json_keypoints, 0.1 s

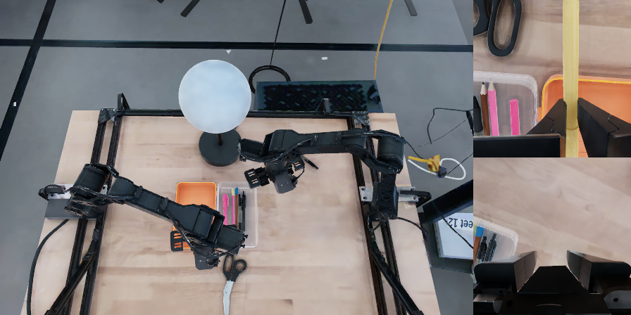R 94 -118 69, 2 -2 -100, 39 -92 3, 38. L -111 82 74, 1 0 -100, -11 99 0, 9. Camera -295 6 1051, 42 -1 -91, 1 -100 1
{"right": {"points": [91.6, -115.0, 188.9, 82.9, -91.0, 68.1, 105.5, -144.8, 69.8]}, "left": {"points": [-112.9, 82.9, 193.7, -113.1, 96.7, 73.6, -109.8, 68.2, 73.8]}}

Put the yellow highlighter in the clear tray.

{"right": {"points": [135.3, -155.2, 179.1, 124.0, -136.2, 57.4, 158.2, -184.6, 61.2]}, "left": {"points": [-56.9, 42.7, 196.2, -56.0, 52.5, 76.2, -55.0, 32.6, 76.3]}}
